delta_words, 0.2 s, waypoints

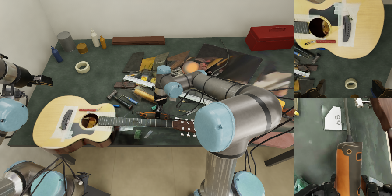R 49 909 485, -8 92 -37, -20 -38 -90, 49. L -471 549 456, 0 89 46, -100 0 0, 88. Camera 954, -2 83 56, 100 2 0

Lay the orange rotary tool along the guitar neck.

R up 4 away 2 tipaway 0 close 40
